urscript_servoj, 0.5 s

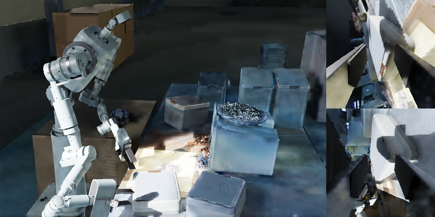R joints 148 -81 8 -76 37 132 -30, 304 -590 97, 67 67 -33, -23 -23 -94, 43. L joints -107 -115 158 -72 60 20 59, 270 -317 98, 50 -80 -35, -18 30 -94, 45. Camera 570 -1774 921, -10 93 -34, 99 10 0
servoj([2.5748, -1.4213, 0.1333, -1.3236, 0.6415, 2.3120, -0.5296]) # right
rq_move(131) # right
servoj([-1.8651, -2.0120, 2.7602, -1.2619, 1.0535, 0.3531, 1.0282]) # left
rq_move(126) # left

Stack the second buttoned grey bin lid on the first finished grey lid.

servoj([2.5582, -1.4437, 0.0841, -1.2301, 0.6401, 2.2045, -0.5690]) # right
rq_move(145) # right
servoj([-2.0207, -2.0110, 2.7883, -1.0653, 1.3011, 0.3363, 0.6003]) # left
rq_move(144) # left
